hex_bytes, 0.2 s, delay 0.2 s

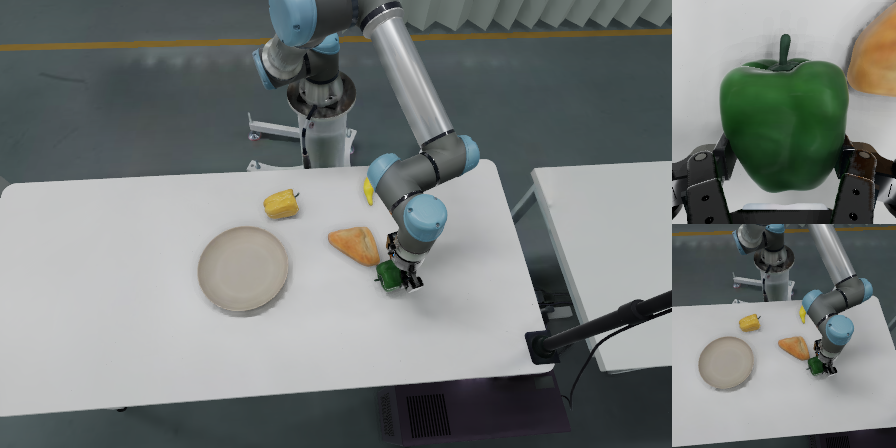R 174 940 342, 0 100 0, -33 0 94, 63. Camera 975, 2 89 45, 100 -2 0

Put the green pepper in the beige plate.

95285D66D800800800BEB
